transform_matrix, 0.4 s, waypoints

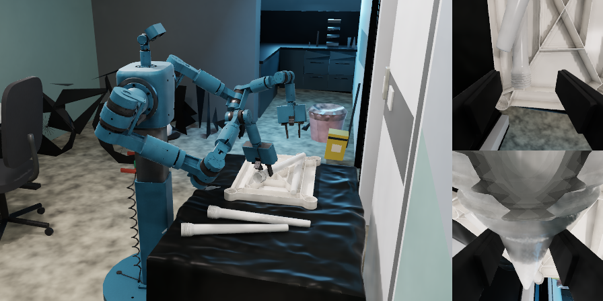R 513 8 127, 29 24 -93, -84 52 -13, 39. L 643 342 196, 11 -20 -97, -98 13 -14, 53. Camera 514 -1777 881, -9 93 -34, 99 10 0
right matrix: -0.455 -0.843 0.286 0.513 -0.820 0.522 0.236 0.008 -0.348 -0.127 -0.929 0.127; gripper: 0.039
left matrix: -0.153 -0.982 0.114 0.643 -0.972 0.129 -0.196 0.342 0.178 -0.141 -0.974 0.196; gripper: 0.053

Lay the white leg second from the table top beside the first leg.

right matrix: -0.082 -0.973 0.218 0.563 -0.935 0.151 0.322 0.055 -0.346 -0.177 -0.921 0.109; gripper: 0.000
left matrix: -0.152 -0.982 0.113 0.643 -0.973 0.128 -0.193 0.339 0.175 -0.139 -0.975 0.197; gripper: 0.052
